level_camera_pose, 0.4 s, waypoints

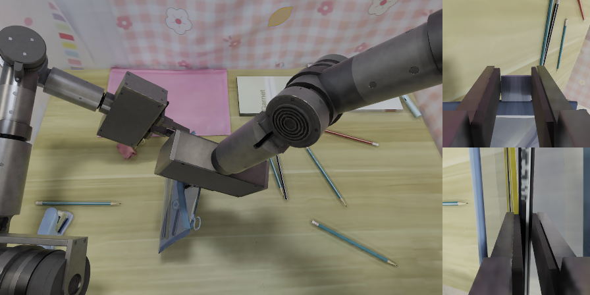R -56 466 186, -44 89 14, 89 45 -9, 6. L -79 501 319, 81 58 -4, 58 -80 17, 16. Camera 586, 2 87 49, 100 -2 0
R486617297456589514589545491006 L480625330581558496558420517016

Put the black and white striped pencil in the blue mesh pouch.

R485619298454589495589545492018 L480625330581558496558420517000
